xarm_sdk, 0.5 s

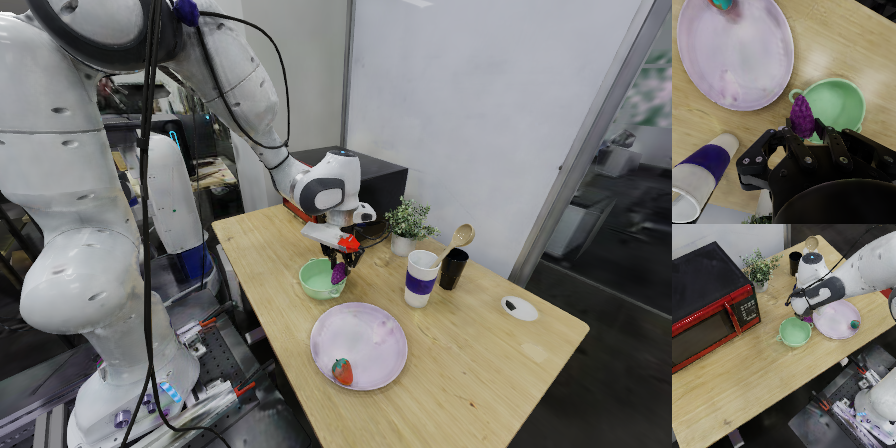R 474 -60 106, -2 0 -100, -23 97 1, 45. Camera 67 -484 606, 58 64 -51, 74 -68 0
arm.set_servo_cartesian([473.6, -60.0, 106.0, 179.7, -1.0, -166.5])
arm.set_gripper_position(439)

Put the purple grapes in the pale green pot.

arm.set_servo_cartesian([460.7, 15.4, 91.3, 180.1, -0.2, -166.6])
arm.set_gripper_position(54)
